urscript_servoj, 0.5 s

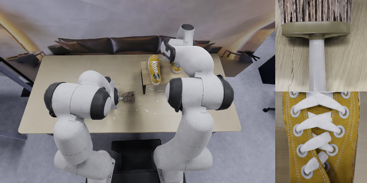R joints -3 22 -6 -105 2 126 26, 625 -320 221, -3 -1 -100, 14 -99 0, 78. L joints -16 21 2 -147 -23 169 136, 431 134 34, 1 -6 -100, -99 -12 0, 43. Camera -14 -26 1065, 44 -1 -90, -4 -100 -1
servoj([-0.0518, 0.3849, -0.1101, -1.8378, 0.0382, 2.1955, 0.4617]) # right
rq_move(0) # right
servoj([-0.2804, 0.3750, 0.0337, -2.5606, -0.4012, 2.9465, 2.3750]) # left
rq_move(115) # left

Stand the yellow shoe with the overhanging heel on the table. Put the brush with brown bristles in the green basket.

servoj([-0.0556, 0.3988, -0.1059, -1.8416, 0.0476, 2.2339, 0.4466]) # right
servoj([-0.2603, 0.4259, 0.0102, -2.5342, -0.4152, 2.9752, 2.3880]) # left
rq_move(109) # left
